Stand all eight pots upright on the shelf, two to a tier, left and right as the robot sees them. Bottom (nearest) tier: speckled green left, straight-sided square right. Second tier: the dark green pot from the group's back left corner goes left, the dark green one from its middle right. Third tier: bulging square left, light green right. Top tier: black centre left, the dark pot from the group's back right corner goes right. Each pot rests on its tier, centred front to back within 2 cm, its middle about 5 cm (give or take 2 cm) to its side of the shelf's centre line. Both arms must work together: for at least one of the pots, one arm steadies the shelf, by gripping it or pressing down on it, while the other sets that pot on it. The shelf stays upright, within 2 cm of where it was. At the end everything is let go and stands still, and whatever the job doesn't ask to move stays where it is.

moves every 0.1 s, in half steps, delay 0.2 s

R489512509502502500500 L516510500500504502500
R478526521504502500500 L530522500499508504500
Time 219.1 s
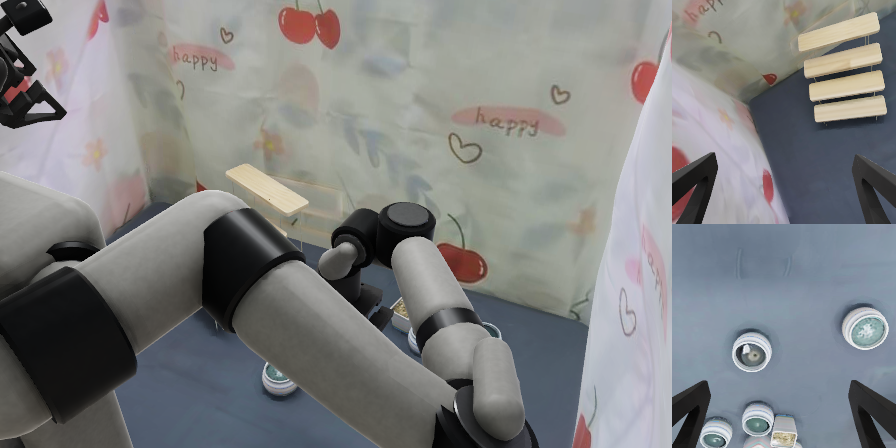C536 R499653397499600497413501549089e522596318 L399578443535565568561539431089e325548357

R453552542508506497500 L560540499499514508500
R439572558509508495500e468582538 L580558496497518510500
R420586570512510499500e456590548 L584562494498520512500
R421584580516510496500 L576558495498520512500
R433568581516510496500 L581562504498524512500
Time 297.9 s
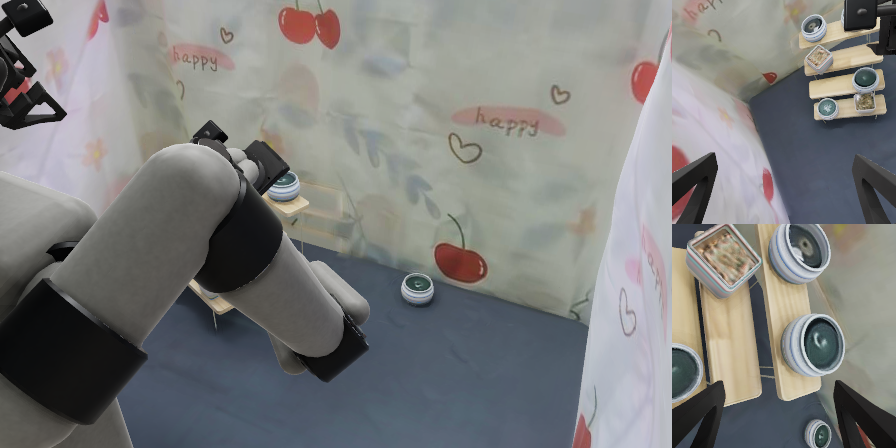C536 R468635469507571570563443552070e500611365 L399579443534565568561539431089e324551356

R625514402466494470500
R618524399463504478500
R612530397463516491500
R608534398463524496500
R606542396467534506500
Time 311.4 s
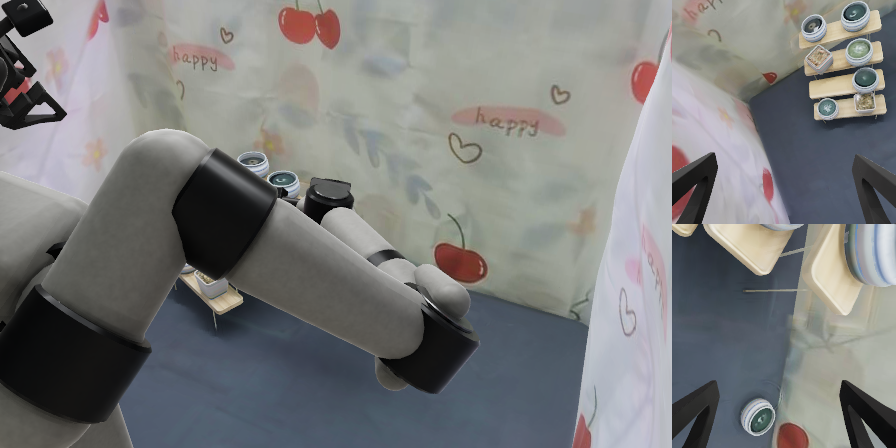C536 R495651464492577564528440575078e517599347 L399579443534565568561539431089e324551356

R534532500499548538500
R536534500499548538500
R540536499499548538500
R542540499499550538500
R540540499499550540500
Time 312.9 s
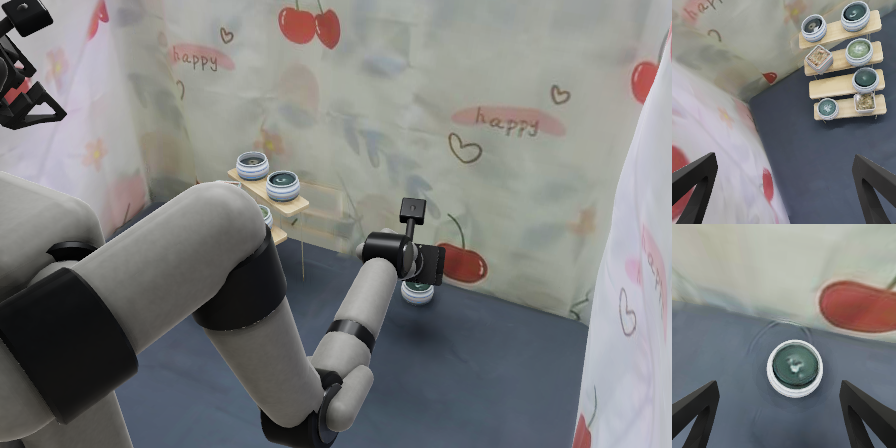C536 R534676468521565573596499473078e489633356 L399579443534565568561539431089e324551356

R514508502502508498500
R506502501
hold
hold
hold
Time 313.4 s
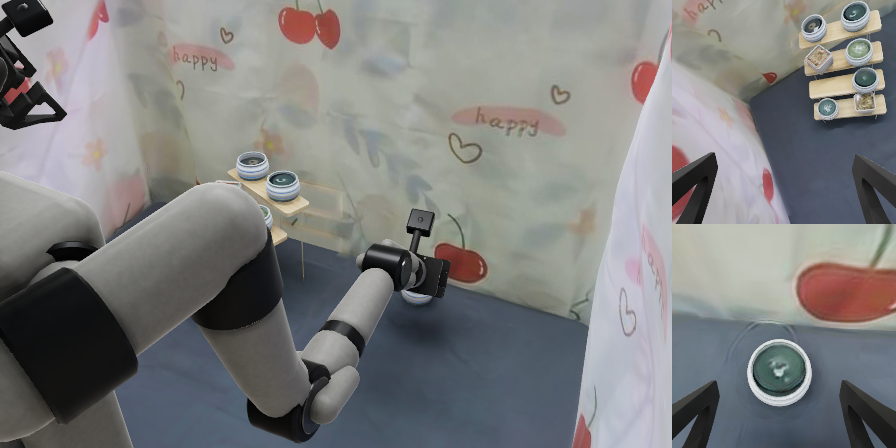C536 R537680468526564572594500466078e485633360 L399579443534565568561539431089e324551356

R503510506500500500512
R503522510500500500512
R504544516500500502508
R507554521
R506550519
R501538522
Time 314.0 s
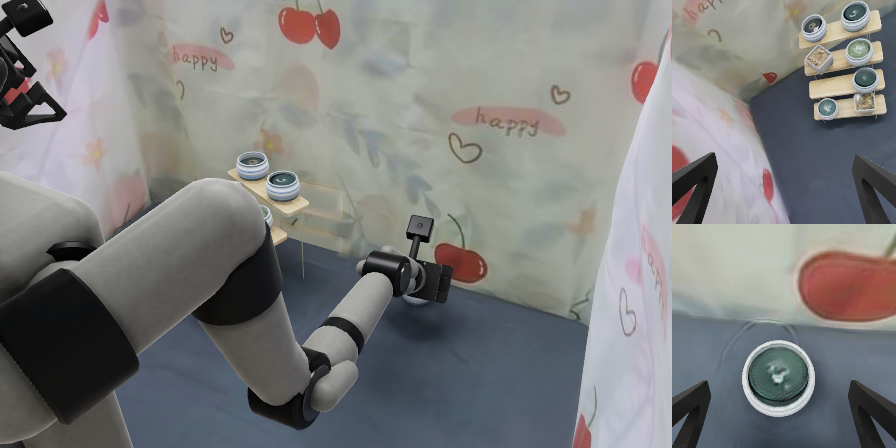C536 R539688471528564572594499465089e485630365 L399579443534565568561539431089e324551356

R500522520
R500516516
R499506510
R497498508
R497496504
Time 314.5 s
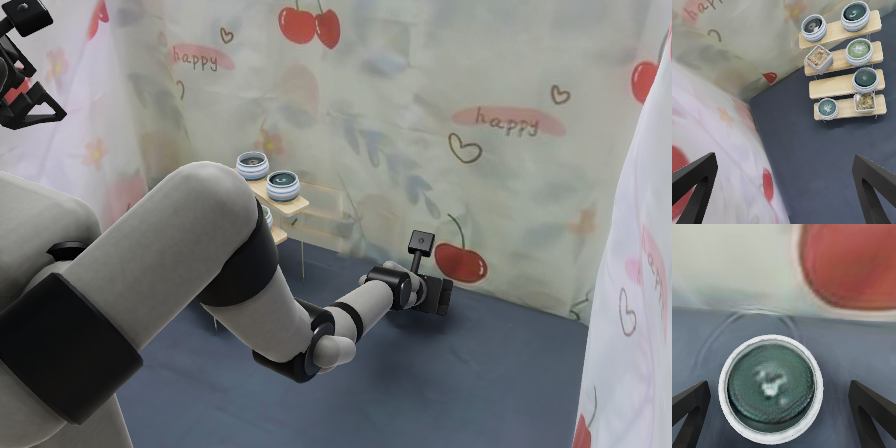C536 R540696473528564571594499465089e486623373 L399579443534565568561539431089e324551356

R496498502
hold
hold
hold
hold
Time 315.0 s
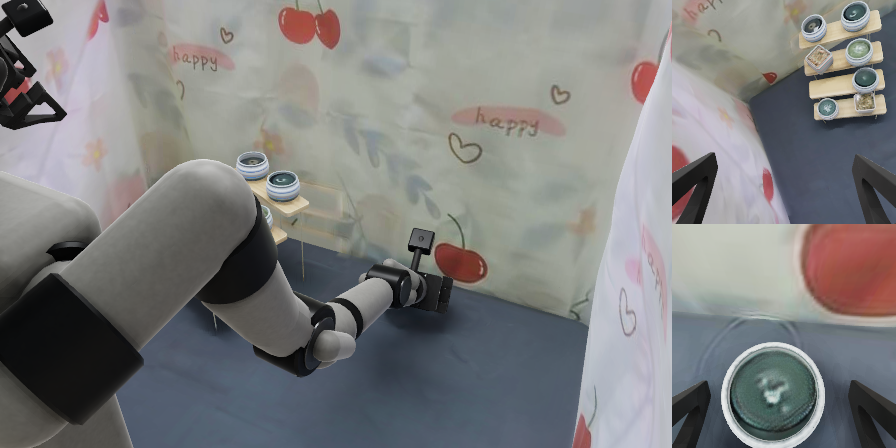C536 R540695474527564572594499465089e486622374 L399579443534565568561539431089e324551356

R498502500500500500460
R498502500500500500460
R500502498500500500460
R502500500500500500460
R500504498500500500460
R500500500500500500460
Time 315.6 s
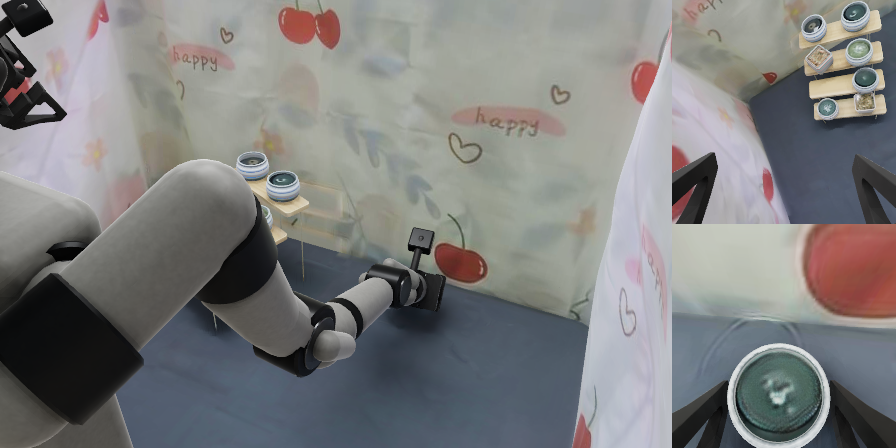C536 R539695474527563572594499465063e486623374 L399579443534565568561539431089e324551356

R500486498
R502470498
R501446496
R508434487
R487442473500498498490
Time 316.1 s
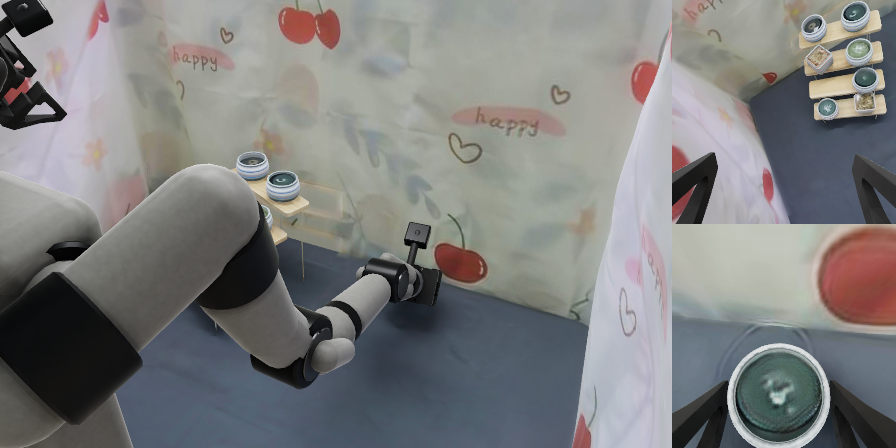C536 R537689475525564573594501467063e485627369 L399579443534565568561539431089e324551356

R459462459498496500490
R426506439496492500490
R410536424496490500490
R399546414494488501490
R397538414496486500490
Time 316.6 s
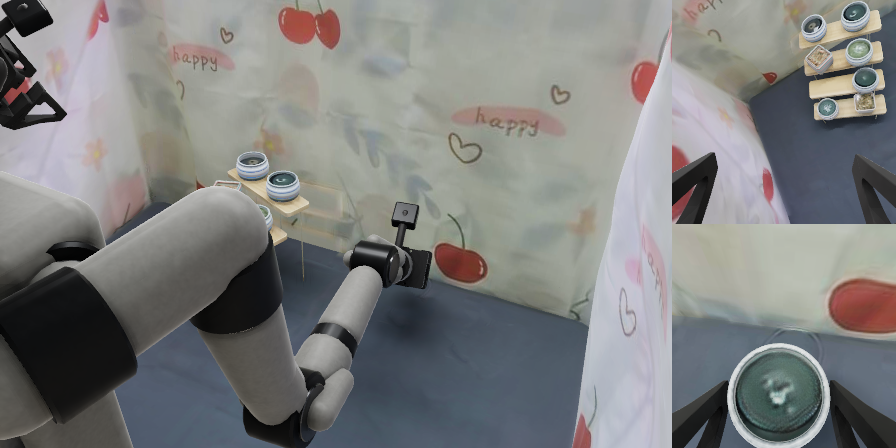C536 R525679467521562576596500473063e482636353 L399579443534565568561539431089e324551356

R402530421498488500490
R408526427498488500490
R424524439496490500490
R439520447496492499490
R461514462
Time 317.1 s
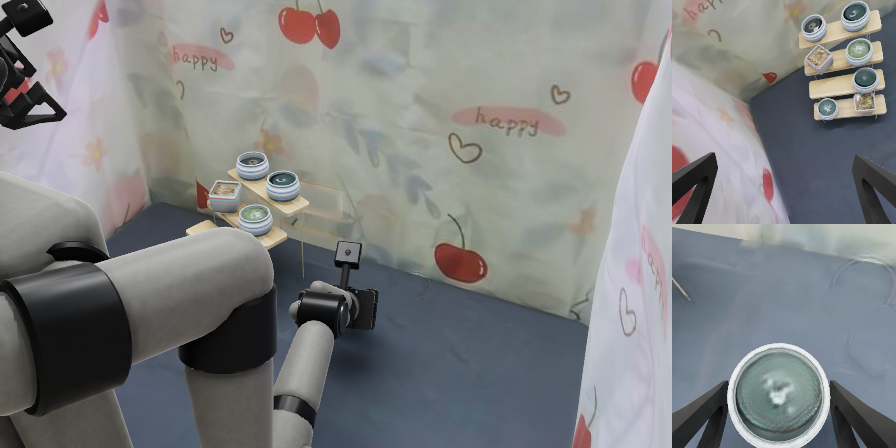C536 R500686449511563577599501485063e475644333 L399579443534565568561539431089e324551356

R475506475500498498490
R493502489
R501500496
R506496501
R504498501
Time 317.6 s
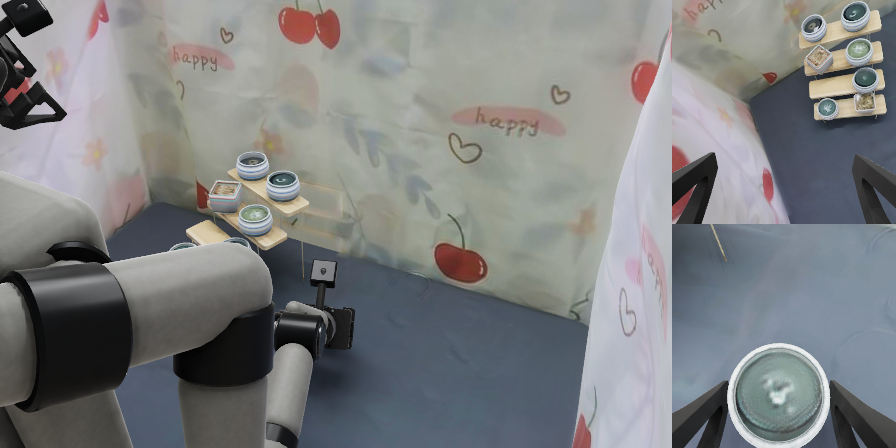C536 R493688444509564576599502487063e473645326 L399579443534565568561539431089e324551356

R504498501
R504496501
R504498501
R504498501
R504498501
R504496501
R504498501
R504498500
R504498500
R504510501
R504522503
R502532504
R501532506
R501520508
R503512508
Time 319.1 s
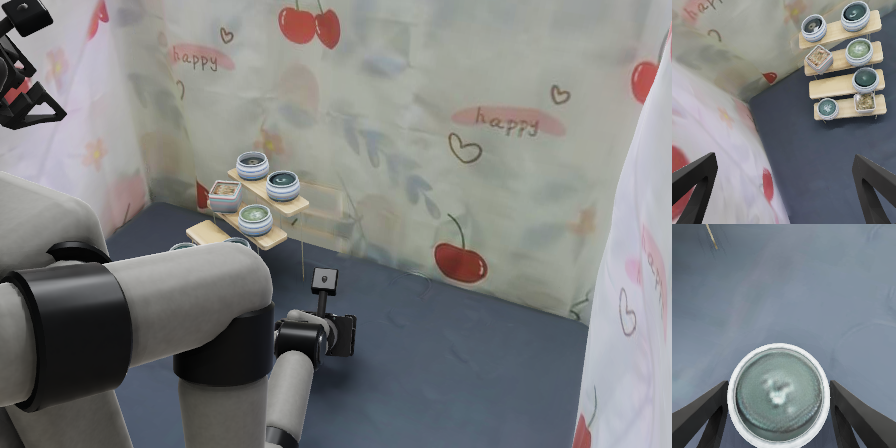C536 R494694444510564576599500487063e473645326 L399579443534565568561539431089e324551356

R502506504
R500504500
R500504498
R500504498
R500504498
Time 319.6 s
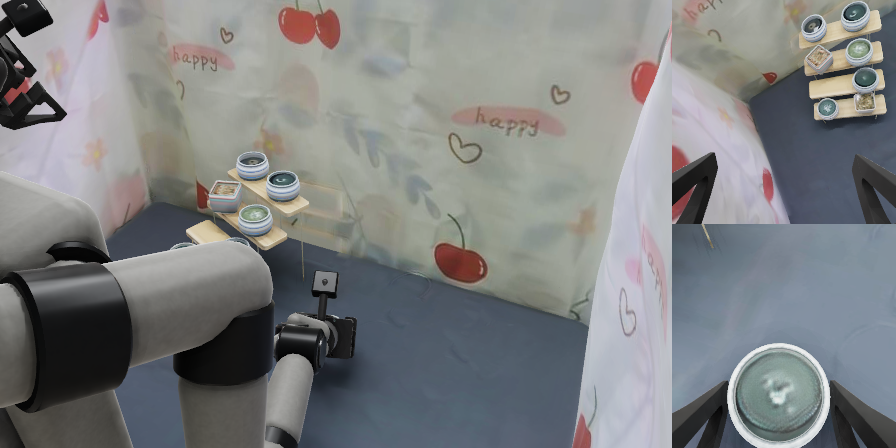C536 R495694445511563577599500486063e473645327 L399579443534565568561539431089e324551356

R500504500
R500504500
R500504498
R500504498
R500504498
hold
R500504498
R500504498
R500504498498500500528
R500502500500500500528
R500502500500500500525
R500498500500500500507
hold
R500496502
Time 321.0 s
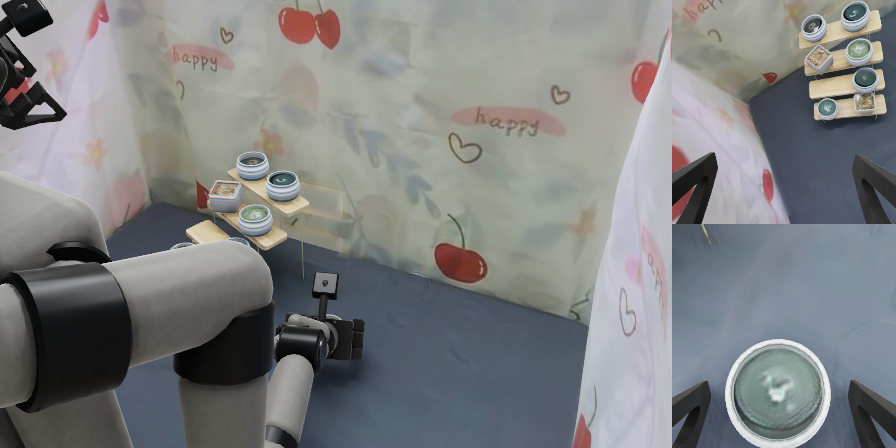C536 R495695445511564576599499486089e473645327 L399579443534565568561539431089e324551356

R500496502
R500478500
R498460498
R500436496502496498500
R499430492500494496500
R501446492494486487500
R500464496494478481500
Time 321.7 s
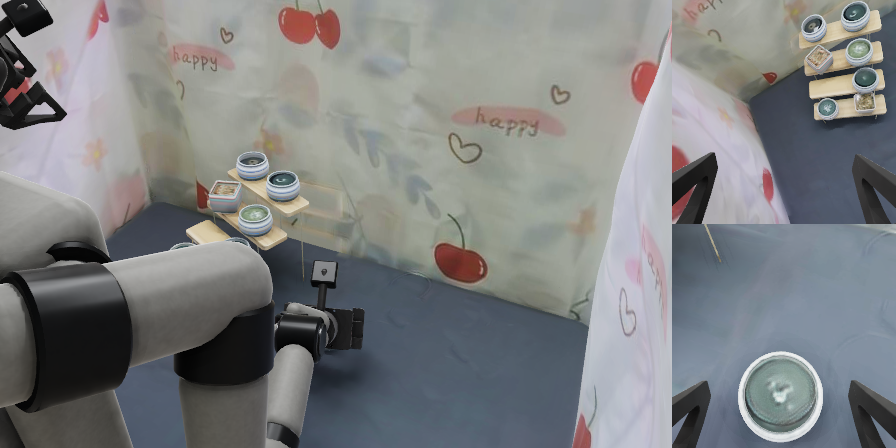C536 R495686444510564576599498488089e476643326 L399579443534565568561539431089e324551356

R506478497490466471500
R513490494487458463500
R516490496489452459500
R518486500491452457500
R516490498491452459500
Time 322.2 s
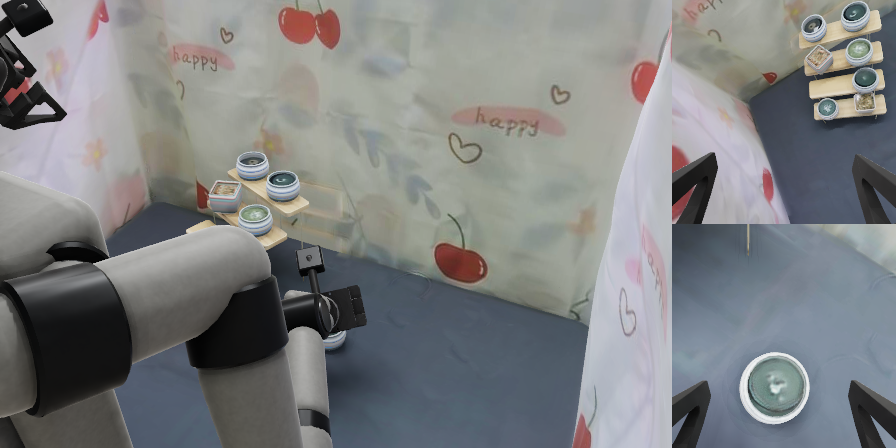C536 R494681443503568573595474520089e492635325 L399579443534565568561539431089e324551356

R514488500493450461500
R518488500493450461500
R516488498493450461500
R514486500493452463500
R512488501493452463500
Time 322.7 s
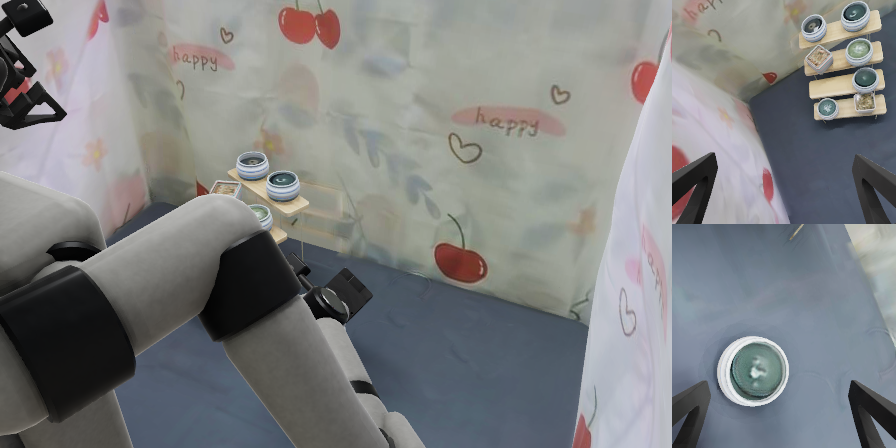C536 R496680442497574567564449558089e508620327 L399579443534565568561539431089e324551356

R512488502493450463500
R510488503493450461500
R510488503491450461500
R506488503489450463500
R506488503487452461500
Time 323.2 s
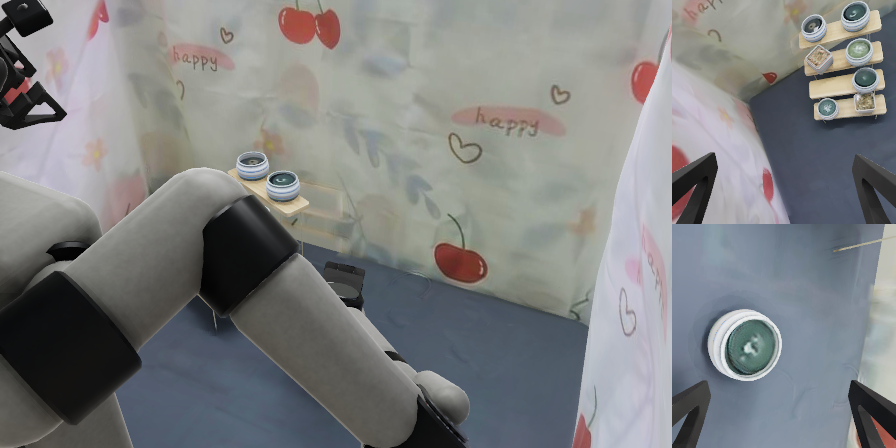C536 R497679442494580560513441580089e516608331 L399579443534565568561539431089e324551356

R504486503487452461500
R497488506481454464500
R497488508477456463500e502482536
R484486516474456467500e496490549
R476490517468458470500
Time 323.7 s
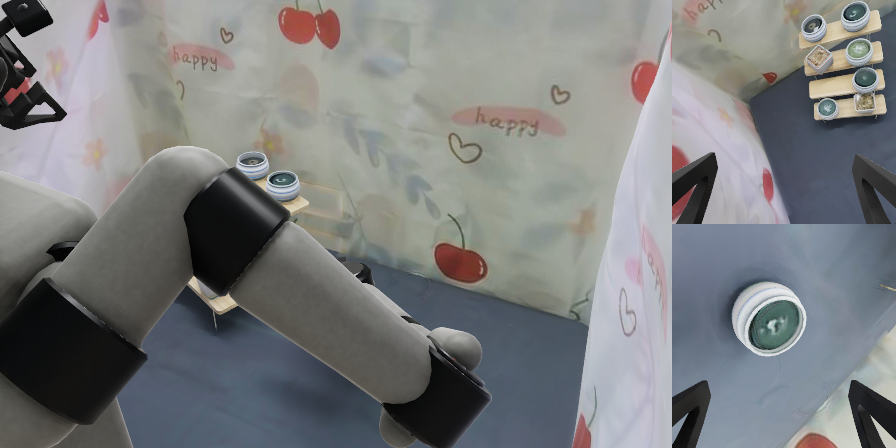C536 R499679440502590543461461583089e518600339 L399579443534565568561539431089e324551356

R476496517469456474500
R472500518473454477500
R479508513483458480500
R481512508492464483500
R484510504497474488500
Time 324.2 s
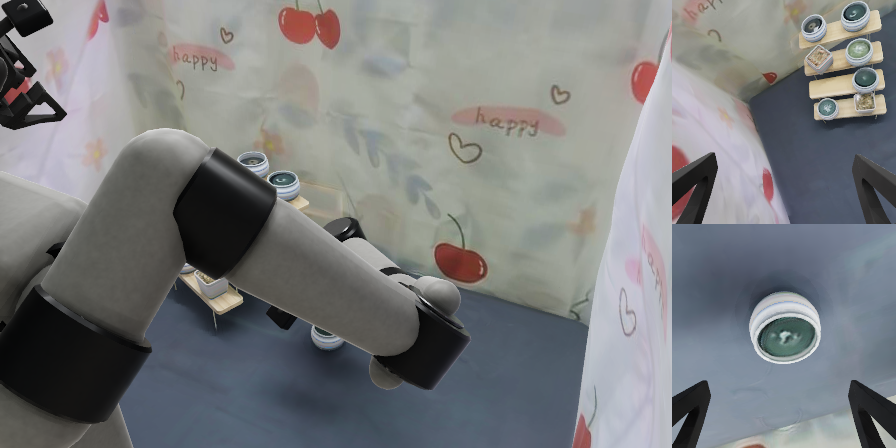C536 R495680442512597522427494568089e516598351 L399579443534565568561539431089e324551356

R488508503497482492500
R489500505500490498500
R491496505
R490496503
R492496503
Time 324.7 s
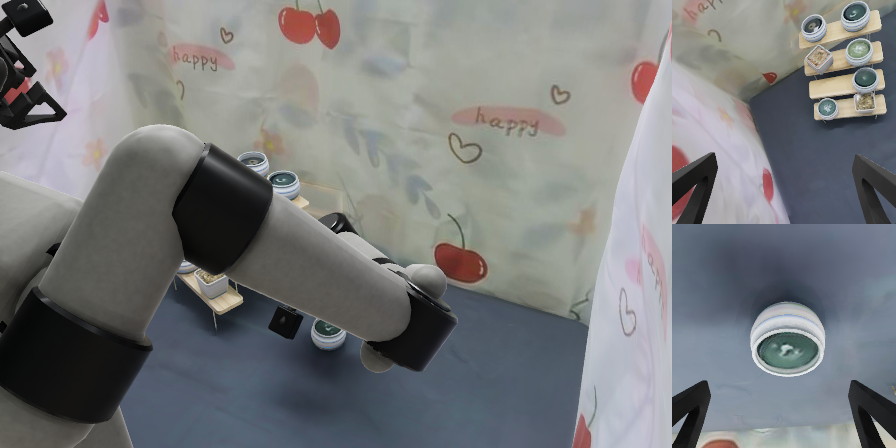C536 R495683442517596521419502558089e514598355 L399579443534565568561539431089e324551356

R490496503
R490496503
R494498501
R494498501
R494498501
R494498501
R494500501
R494500501
R496500500
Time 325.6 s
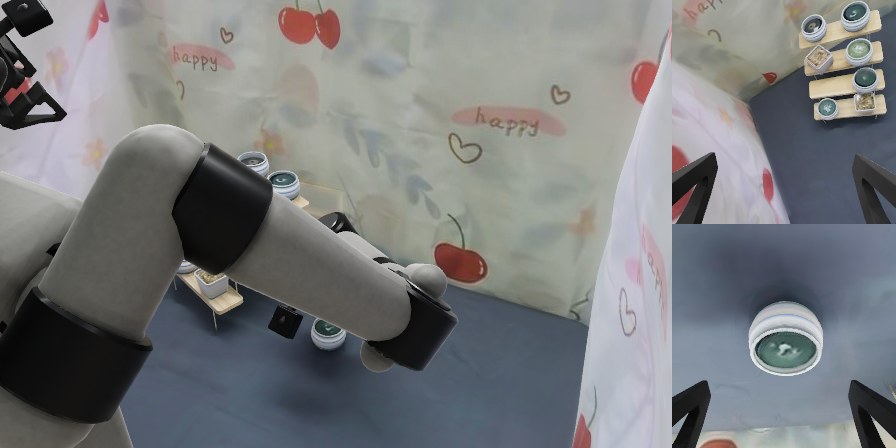C536 R494683442516596521418501558089e514598356 L399579443534565568561539431089e324551356

R498498500
R498498502
R496498502
hold
R501518510
R504538518
R504560516
R499572510
R493560505
R493542505
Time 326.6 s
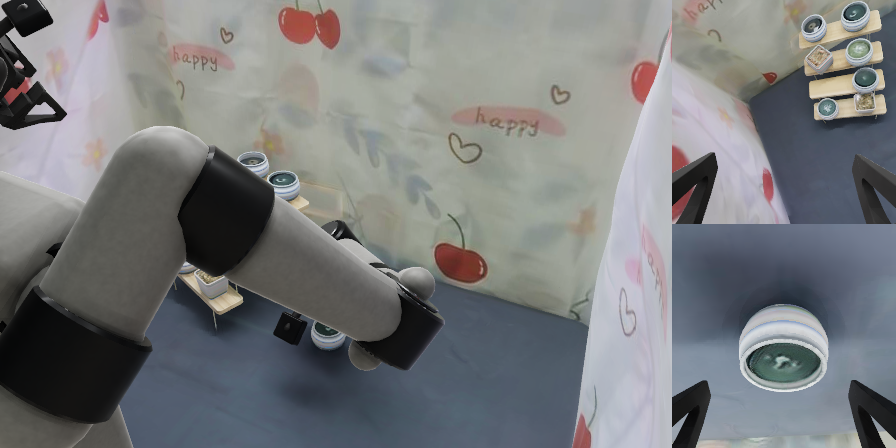C536 R496692445517596522418501557089e511602358 L399579443534565568561539431089e324551356

R495516507
R497502506
R499498504
hold
hold
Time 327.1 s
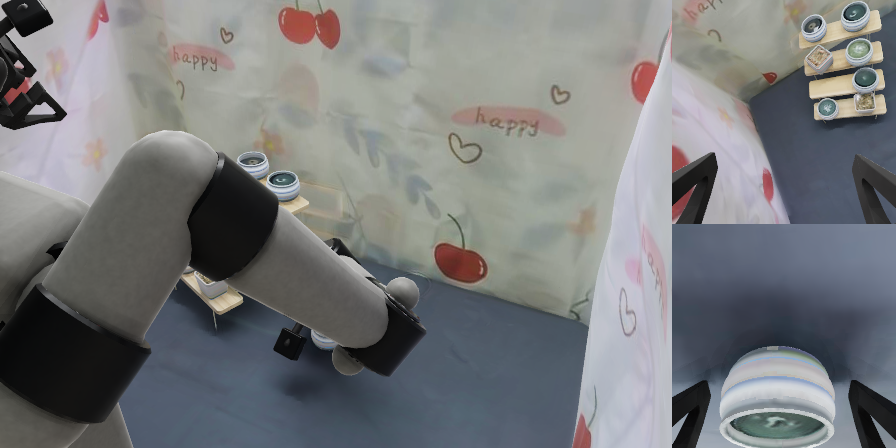C536 R495698445516596521418501557089e508606360 L399579443534565568561539431089e324551356

R500498504502500500460
R500498504502500500460
R500498502502502500460
R500500502500502500460
R500498502500502500460
R502500502500502500460
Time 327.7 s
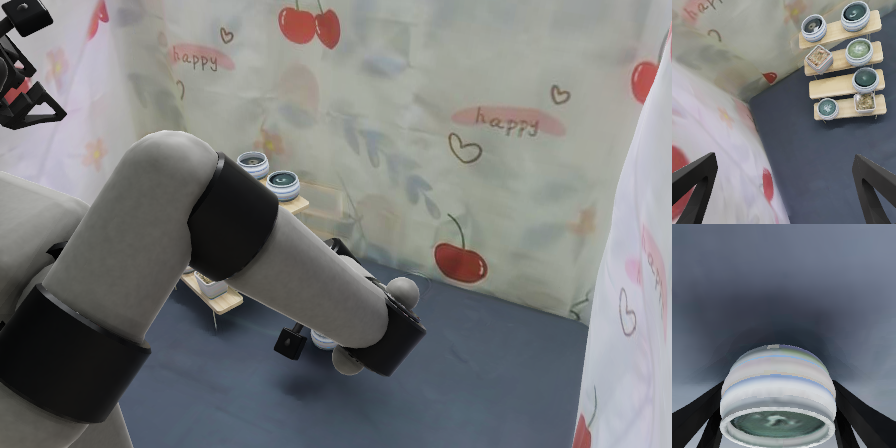C536 R495698445516596522418501557063e509606360 L399579443534565568561539431089e324551356

R502482502
R500466500
R496430499
R503404496
R480386502502504498490
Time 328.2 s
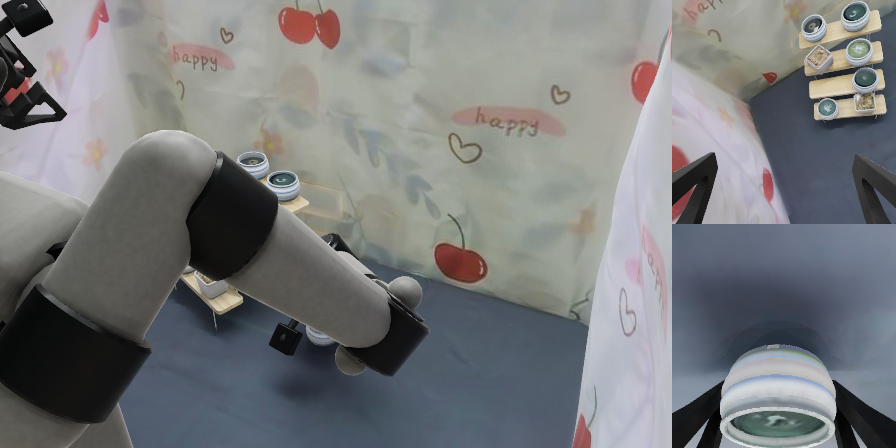C536 R492692445514597522418499557063e510603359 L399579443534565568561539431089e324551356

R455382510502506498490
R431384511502506498490
R419384512502508498490e500482514
R412396521500510498490e488490534
R399406533500510502490
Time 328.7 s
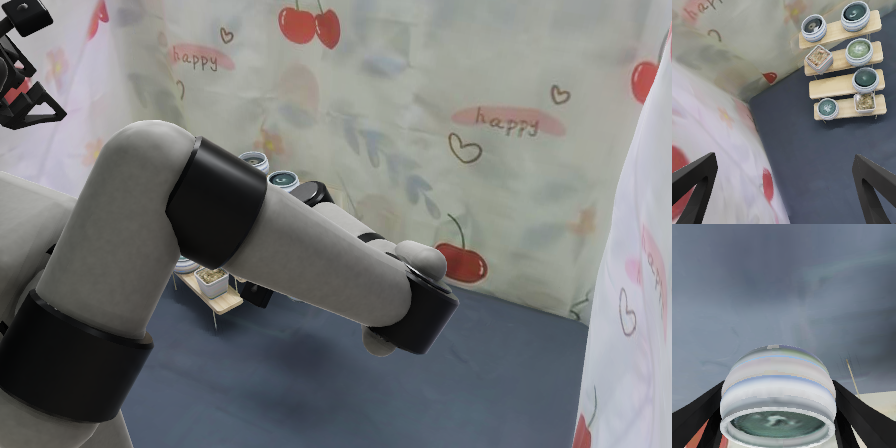C536 R481664446517596521420501560063e513595360 L399579443534565568561539431089e324551356

R384428555502510502490
R373450564502510500490
R368484573500510502490e412492604
R374500576500512502490e399482599
R383504579502512500490
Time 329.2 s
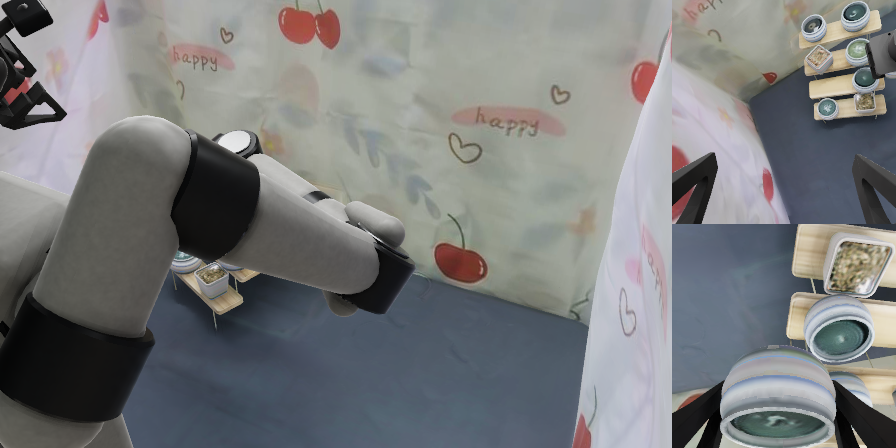C536 R454650458519596519426501567063e501595375 L399579443534565568561539431089e324551356

R379502579502510502490
R398514569502508502490
R419526560500508504490e391476550
R460532549502506504490e422474534
R497534539
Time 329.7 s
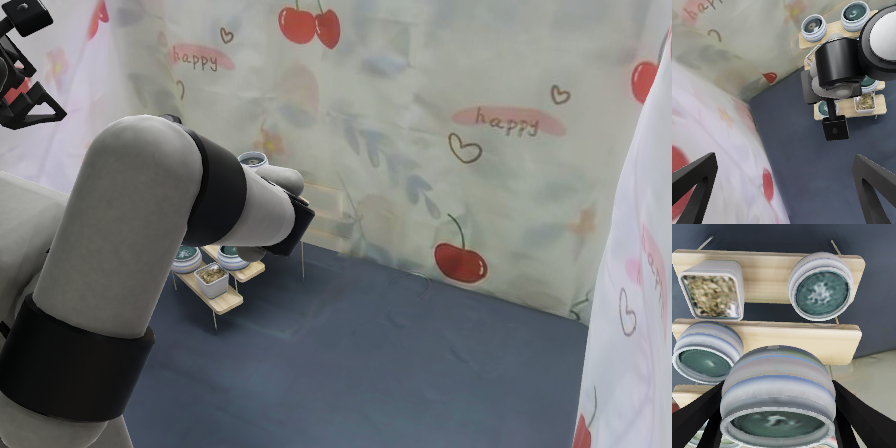C536 R429655476520596518432500573063e477593393 L399579443534565568561539431089e324551356

R507528525
R510524515
R501512506
R494502503
R494498503
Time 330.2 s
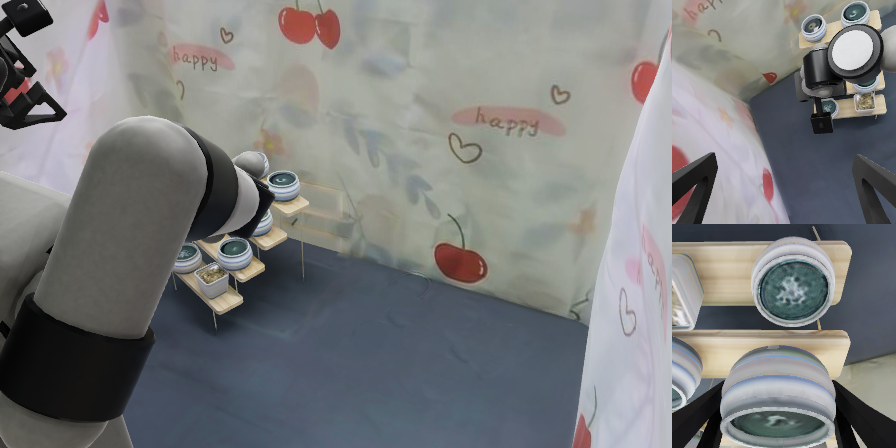C536 R432662482522596518434501575063e467590396 L399579443534565568561539431089e324551356

R496498502
R496498502
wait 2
R507510507
R516520514
R522530513
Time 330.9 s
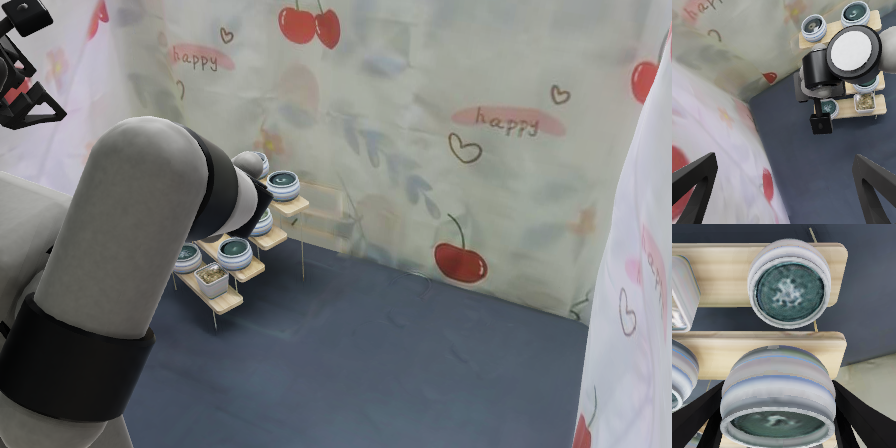C536 R432662483521596519433500574063e466590397 L399579443534565568561539431089e324551356

R518534514
R505528509
R497518504
R492508501
R492500501
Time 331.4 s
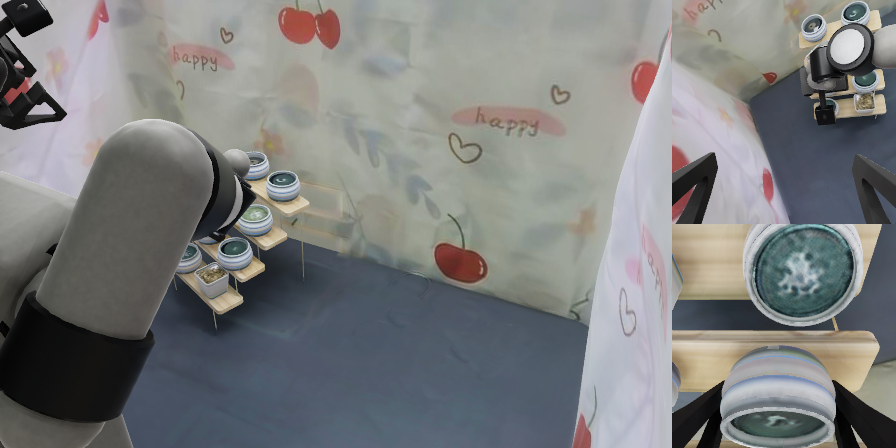C536 R437670486522596518434501575063e462589398 L399579443534565568561539431089e324551356

hold
hold
hold
R500502500498502500516
R500502500500502500516
R496500500500500500515
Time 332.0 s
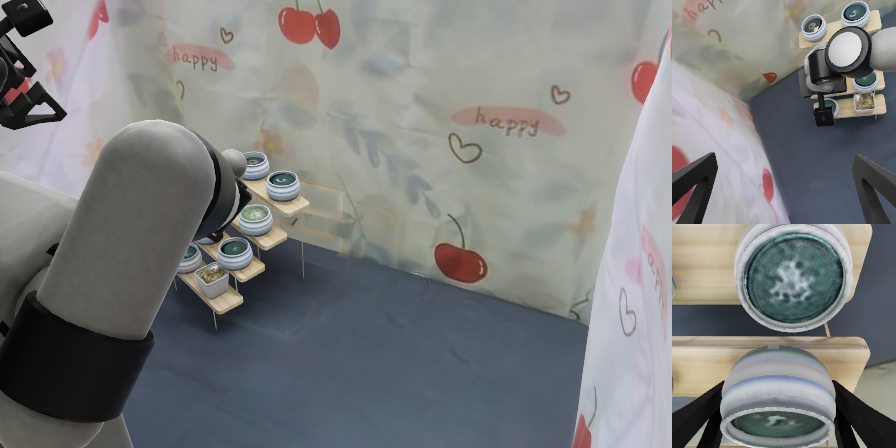C536 R436670486521596518434500575063e461589398 L399579443534565568561539431089e324551356

R496500500
hold
hold
hold
R496486497
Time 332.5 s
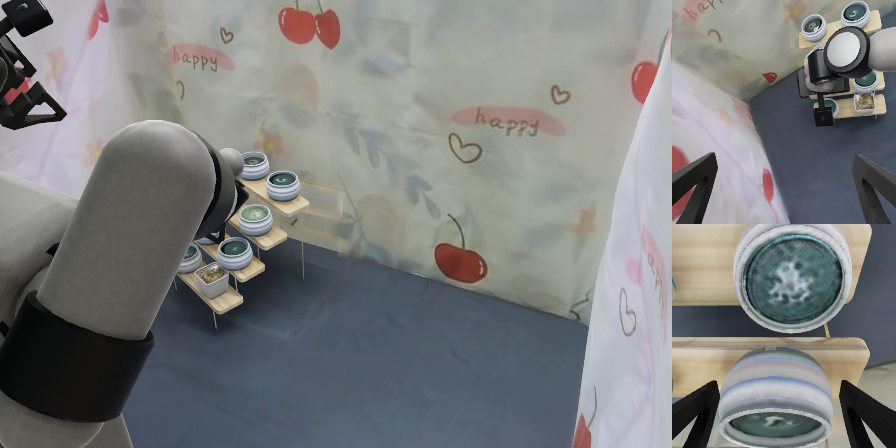C536 R436670486521596518434501575077e461589398 L399579443534565568561539431089e324551356

R491472493
R487450490
R494438487
R499428472496494500500
R501422460494488503500
R511418446492480503500
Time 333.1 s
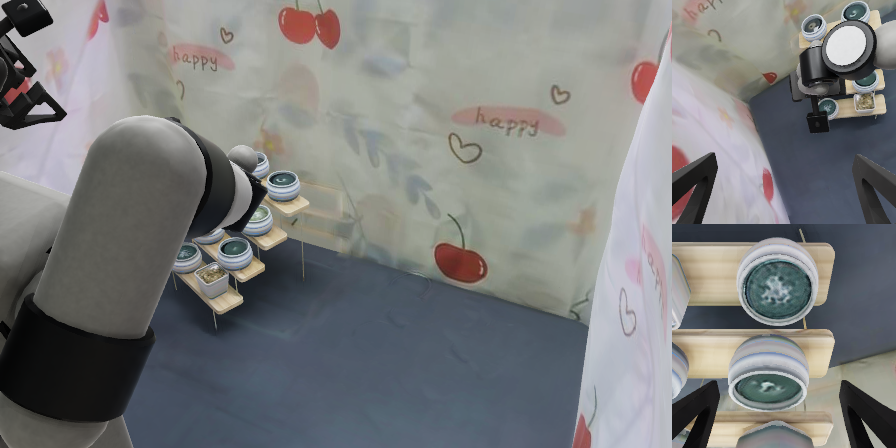C536 R429657482517597518431498572077e469587396 L399578443534565568561539431089e324551356

R516420436488474503500
R519430443488474503500
R519440457490480503500e542444485
R512460468492486501500e525440491
R510470481496490499500
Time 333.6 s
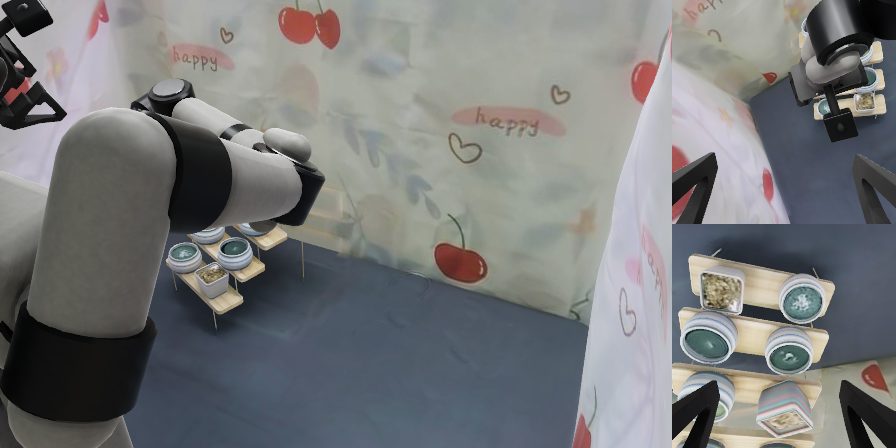C536 R429639469508599513418499557077e483582392 L399578443534565568561539431089e324551356

R505484491
R503498494
R505502495
R503500496
R501500496
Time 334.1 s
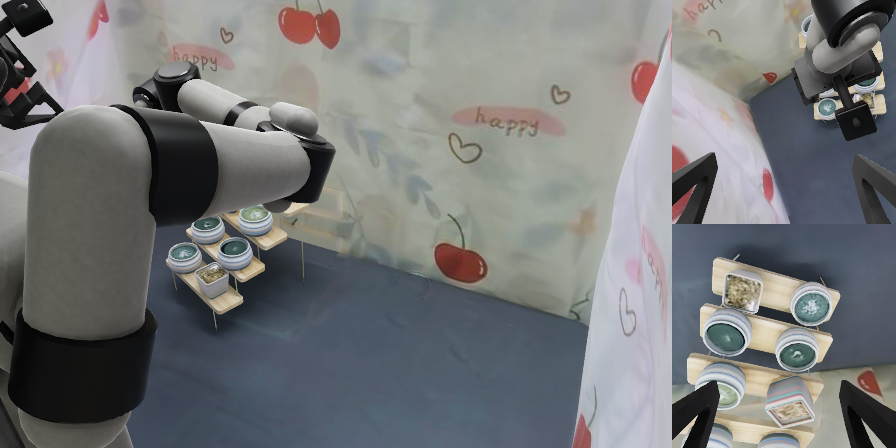C536 R430635467508599512415500553077e486575392 L399578443534565568561539431089e324551356

R501502496
R503502496
R503500496
R504500498
R504502498
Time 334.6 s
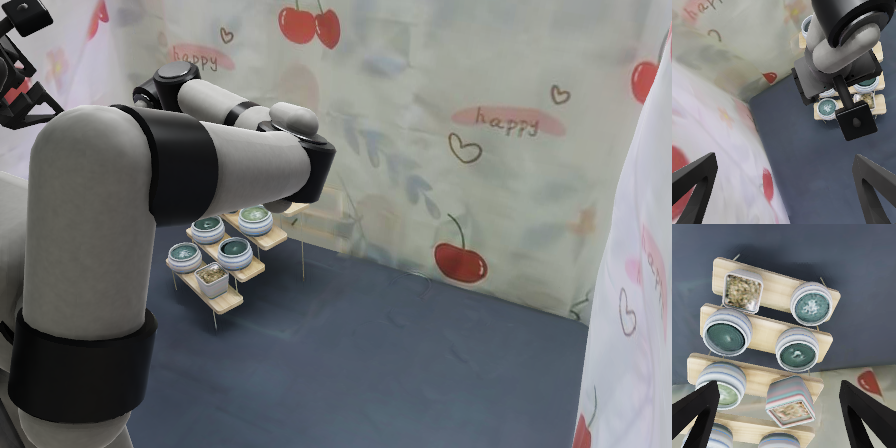C536 R430635467508599512415500553077e486575392 L399578443534565568561539431089e324551356

R501502496
R501500496
hold
R503502496
R501502496
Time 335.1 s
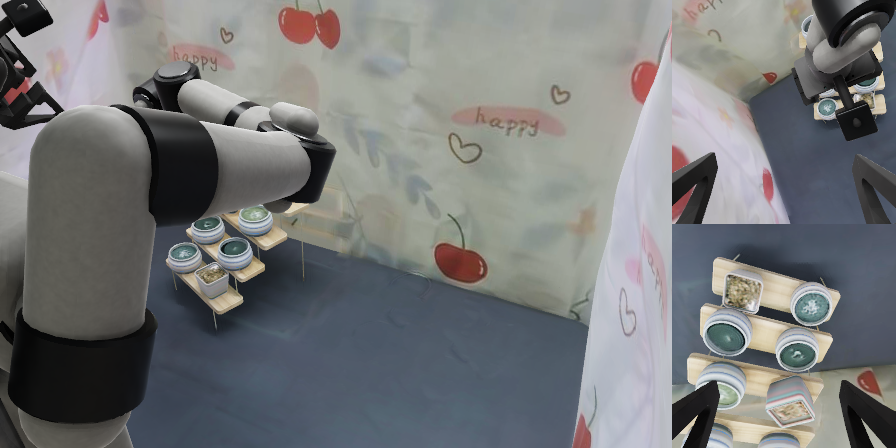C536 R430635467508599512415500553077e486575392 L399578443534565568561539431089e324551356

R504502498
R504502498
R501502496
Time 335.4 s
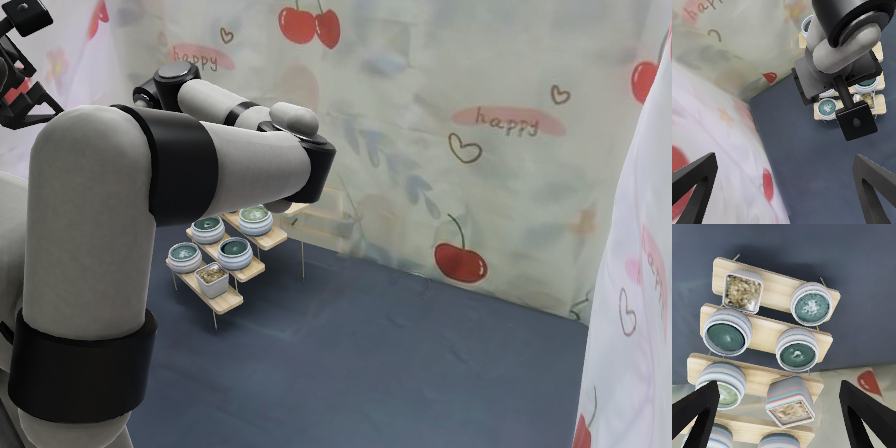C536 R430635467508599512415500553077e486575392 L399578443534565568561539431089e324551356

R501500496
R501500496
R501502496
R504502498
R504500498
R501500496
done
